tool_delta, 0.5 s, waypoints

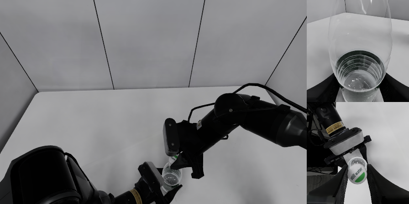R 56 446 212, -46 89 -4, -9 0 100, 30. L 57 589 211, 77 37 52, 56 0 -83, 59. Camera 636, 0 73 69, 100 0 0

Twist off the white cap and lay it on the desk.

R512500481506500492494 L500500501501500500493
